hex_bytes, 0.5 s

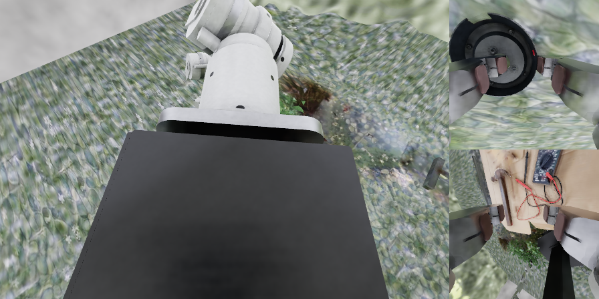R 487 373 -422, 38 89 27, -73 46 -50, 101. L -99 1216 781, -9 99 7, -81 -11 57, 67. Base. Head 95 62. Camera 1236, 0 88 47, 100 0 0

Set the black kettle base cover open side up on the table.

80080080080080080001293F7547D27FA7F280359F800800800800800
